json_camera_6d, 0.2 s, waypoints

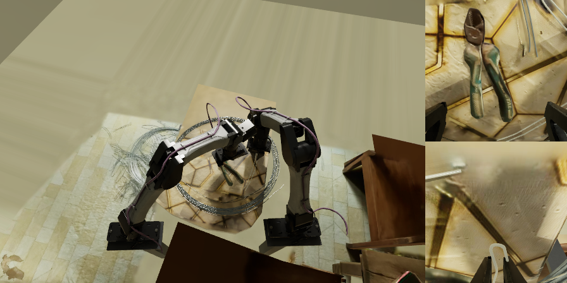R 199 75 1058, -4 73 69, 97 20 -16, 9. L 71 73 988, 3 43 90, 91 -39 16, 81. Camera 983, -2 -52 -85
{"right": {"position": [0.199, 0.075, 1.058], "rotation": [0.258, -0.655, 0.710, 0.965, 0.203, -0.163], "gripper": 0.009}, "left": {"position": [0.071, 0.073, 0.988], "rotation": [-0.423, -0.814, 0.398, 0.906, -0.394, 0.156], "gripper": 0.081}}

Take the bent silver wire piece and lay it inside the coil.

{"right": {"position": [0.200, 0.086, 1.070], "rotation": [0.257, -0.635, 0.729, 0.966, 0.203, -0.163], "gripper": 0.000}, "left": {"position": [0.060, 0.082, 0.991], "rotation": [-0.483, -0.749, 0.454, 0.875, -0.417, 0.245], "gripper": 0.082}}
